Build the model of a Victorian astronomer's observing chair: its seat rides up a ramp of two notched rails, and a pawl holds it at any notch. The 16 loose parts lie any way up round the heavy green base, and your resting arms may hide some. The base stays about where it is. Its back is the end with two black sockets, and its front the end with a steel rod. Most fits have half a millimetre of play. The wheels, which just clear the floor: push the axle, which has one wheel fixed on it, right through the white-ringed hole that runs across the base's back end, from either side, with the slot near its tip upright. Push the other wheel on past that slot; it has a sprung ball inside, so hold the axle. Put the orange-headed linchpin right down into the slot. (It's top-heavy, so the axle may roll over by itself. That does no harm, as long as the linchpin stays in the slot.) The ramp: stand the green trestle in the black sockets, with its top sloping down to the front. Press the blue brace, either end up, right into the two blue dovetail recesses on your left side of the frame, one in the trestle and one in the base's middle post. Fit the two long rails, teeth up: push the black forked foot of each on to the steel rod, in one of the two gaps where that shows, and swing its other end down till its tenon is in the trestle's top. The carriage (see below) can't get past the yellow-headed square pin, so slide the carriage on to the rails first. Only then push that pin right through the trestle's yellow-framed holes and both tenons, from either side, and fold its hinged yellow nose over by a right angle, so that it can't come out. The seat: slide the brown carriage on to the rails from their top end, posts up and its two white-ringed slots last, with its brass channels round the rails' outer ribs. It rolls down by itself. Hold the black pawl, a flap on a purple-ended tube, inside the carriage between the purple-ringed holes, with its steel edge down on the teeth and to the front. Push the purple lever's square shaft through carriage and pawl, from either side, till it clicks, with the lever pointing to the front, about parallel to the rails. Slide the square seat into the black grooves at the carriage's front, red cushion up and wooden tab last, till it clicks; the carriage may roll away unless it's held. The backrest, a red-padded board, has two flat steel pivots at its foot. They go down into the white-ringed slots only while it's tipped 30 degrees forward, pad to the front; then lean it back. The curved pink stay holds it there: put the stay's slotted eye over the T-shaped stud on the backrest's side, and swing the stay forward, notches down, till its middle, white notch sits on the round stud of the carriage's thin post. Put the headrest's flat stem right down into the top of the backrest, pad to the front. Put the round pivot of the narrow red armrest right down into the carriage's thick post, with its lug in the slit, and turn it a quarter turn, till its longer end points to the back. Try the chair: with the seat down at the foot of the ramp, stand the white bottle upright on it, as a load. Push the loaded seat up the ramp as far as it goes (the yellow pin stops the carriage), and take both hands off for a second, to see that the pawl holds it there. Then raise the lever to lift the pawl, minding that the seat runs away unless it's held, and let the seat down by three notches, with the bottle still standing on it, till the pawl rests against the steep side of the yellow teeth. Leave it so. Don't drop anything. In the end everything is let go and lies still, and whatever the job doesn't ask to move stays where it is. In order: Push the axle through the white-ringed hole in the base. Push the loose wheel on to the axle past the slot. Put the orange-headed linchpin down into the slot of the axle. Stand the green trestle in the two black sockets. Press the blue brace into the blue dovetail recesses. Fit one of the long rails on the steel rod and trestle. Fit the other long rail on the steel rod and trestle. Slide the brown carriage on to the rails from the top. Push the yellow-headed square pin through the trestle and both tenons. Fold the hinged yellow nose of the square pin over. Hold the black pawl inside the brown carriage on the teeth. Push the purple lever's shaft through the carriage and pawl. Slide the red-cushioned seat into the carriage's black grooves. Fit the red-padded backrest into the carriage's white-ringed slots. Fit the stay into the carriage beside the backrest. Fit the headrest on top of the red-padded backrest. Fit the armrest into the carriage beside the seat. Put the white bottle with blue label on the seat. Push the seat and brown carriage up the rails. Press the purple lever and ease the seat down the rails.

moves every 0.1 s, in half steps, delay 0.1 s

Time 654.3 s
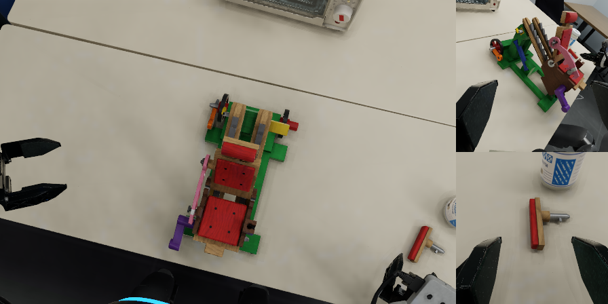C575 R578691253545549575585503447057e557633192 L440648285593525527536454419081e402650233

R499512486494498499500
R497510488494498499500
R499510488
R499510488
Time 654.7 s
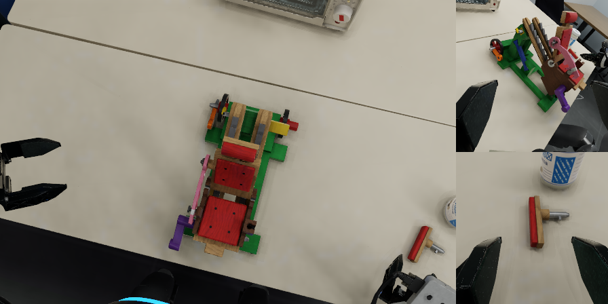C575 R578691253545550574585503447057e557633192 L440648285593525527536454419081e402650233

R500510490
R499510488
R499510488
R499510488
R498510490
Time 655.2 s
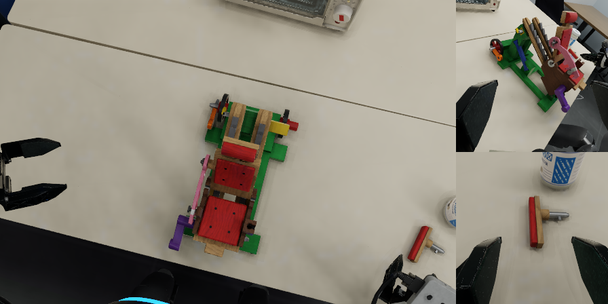C575 R578691253545550575585503447057e557633192 L440648285593525527536454419081e402650233

R498510490
R500510490
R500508492
R500508492
R498508492
R498508492
R500508492
R500508492
R500508492
R507524503497498505476
R515536513498498509476
R521546512496498509487
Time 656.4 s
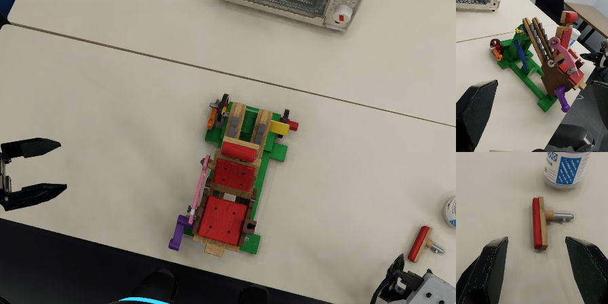C575 R578692257542548577586506450035e557635192 L440648285593525527536454419081e402650233

R516548496492498508500
R512540497491498504500
R511528502492500502500
R509522504
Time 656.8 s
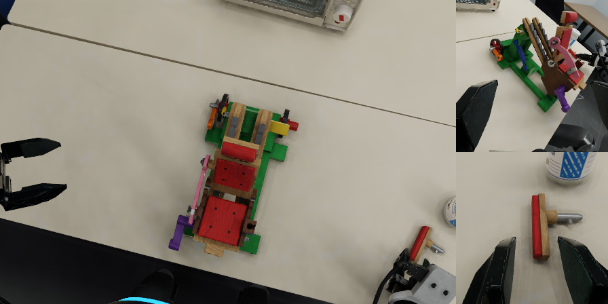C575 R581697258540551576586508450034e557642192 L440648285593525527536454419081e402650233

R507520503
R506516501
R505514503
R505514505
